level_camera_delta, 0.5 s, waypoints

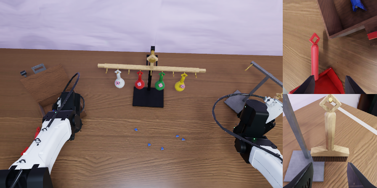R 453 676 300, 71 40 58, 64 -2 -77, 38. L -314 744 236, -62 77 10, 78 62 7, 37. Camera 849, 2 88 47, 100 -2 0

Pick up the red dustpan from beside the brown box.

R500500500500500500501 L476499486486495510501
